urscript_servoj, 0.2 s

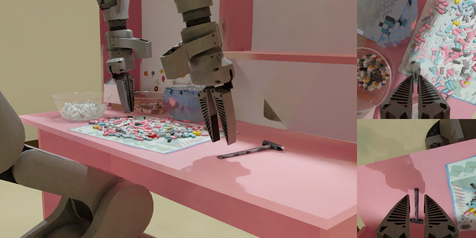R joints 52 -77 -163 -122 -39 27 56, 403 -374 48, 18 -14 -97, 19 98 -10, 44. L joints -20 29 123 -93 -96 58 -3, 508 112 37, 8 -6 -99, -87 -50 -4, 14. Camera -276 -986 258, 66 73 -19, 74 -67 0
servoj([0.9062, -1.3513, -2.8463, -2.1269, -0.6879, 0.4741, 0.9722]) # right
rq_move(161) # right
servoj([-0.3419, 0.5084, 2.1471, -1.6188, -1.6768, 1.0175, -0.0512]) # left
rq_move(225) # left

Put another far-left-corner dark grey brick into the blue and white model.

rq_move(158) # right
servoj([-0.3400, 0.5095, 2.1450, -1.6199, -1.6732, 1.0142, -0.0481]) # left
rq_move(224) # left
